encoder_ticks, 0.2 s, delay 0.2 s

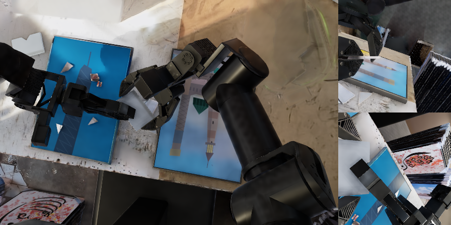R joints -21 -18 44 -55 14 -38 81, 213 0 101, -52 62 -58, 74 67 5, 94. L joints -17 28 -43 -58 -93 -67 32, 210 4 111, -9 -96 -26, -33 28 -90, 5. Camera 188 -178 850, 5 11 -99, 14 -98 -10
1805,1844,2549,1417,2212,1617,2972,94,1850,2366,1557,1388,988,1283,2414,5

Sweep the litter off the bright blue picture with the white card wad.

1794,1831,2578,1416,2191,1621,2956,103,1848,2366,1557,1388,992,1281,2410,0
